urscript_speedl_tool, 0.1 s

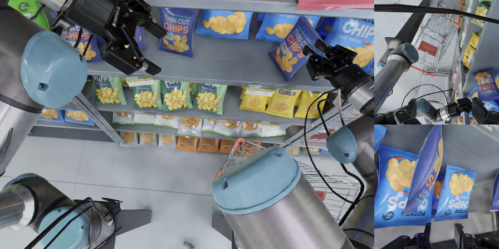R 354 634 432, -45 22 86, -89 -1 -46, 38. L -52 426 279, 69 71 -14, 9 11 99, 81. Camera 840, 0 95 31, 100 0 0

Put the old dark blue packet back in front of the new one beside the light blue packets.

speedl(in_tool([0.004, 0.001, -0.010, 0.03, 0.01, -0.01]), a=5) # right
rq_move(144) # right
speedl(in_tool([0.000, 0.000, 0.000, 0.00, 0.00, 0.00]), a=5) # left
rq_move(19) # left
